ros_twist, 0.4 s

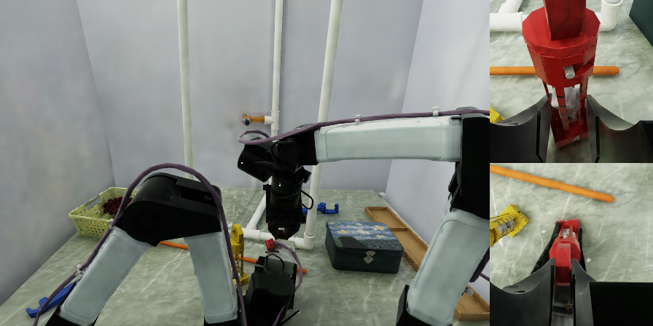R 194 -77 156, 52 -1 -85, -2 -100 0, 12. L 195 -78 38, 97 -23 -6, -23 -97 -1, 31. Camera -321 -11 520, 94 3 -35, 3 -100 0

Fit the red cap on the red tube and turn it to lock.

right_twist: {linear: {x: -0.001, y: 0.000, z: -0.003}, angular: {x: -0.01, y: 0.00, z: -0.01}}
right_gripper: {position: 0.044}
left_twist: {linear: {x: 0.000, y: -0.001, z: 0.002}, angular: {x: -0.01, y: 0.00, z: 0.00}}
left_gripper: {position: 0.064}
